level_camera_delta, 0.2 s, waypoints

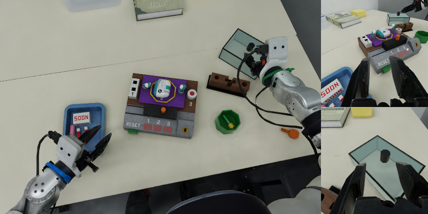R 269 595 384, -17 48 86, 98 3 18, 42. L -138 561 143, 58 25 77, 80 0 -60, 26. Camera 686, 0 94 35, 100 0 0

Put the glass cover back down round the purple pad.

R510500505499504498501 L500500500500500500499
